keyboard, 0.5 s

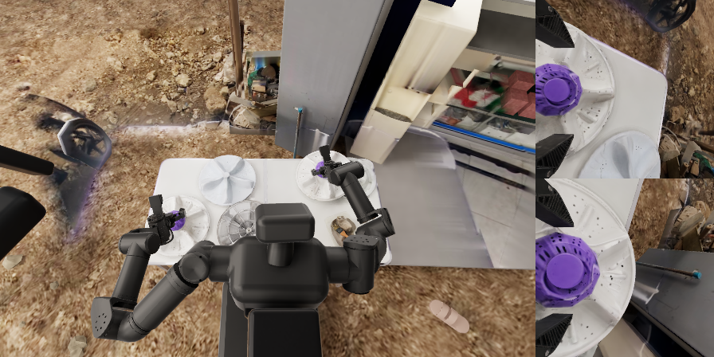R 329 1296 771, 3 81 58, 95 -20 22, 108. L -425 1227 486, -15 76 63, 97 0 23, 108. Camera 1383, 2 88 48, 100 -2 0

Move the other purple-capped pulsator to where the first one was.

R> d1 f4 L> r12 x1
